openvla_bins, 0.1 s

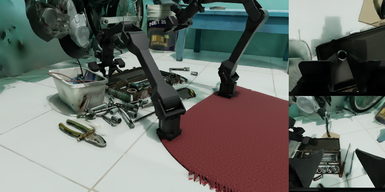R 142 -355 1106, -57 40 72, 67 -28 68, 86. L -206 -107 1109, -18 75 64, 85 -21 48, 19. Camera 409, 0 -92 -40

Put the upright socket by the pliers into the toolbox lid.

128 128 128 128 128 128 255 128 128 128 128 128 127 103
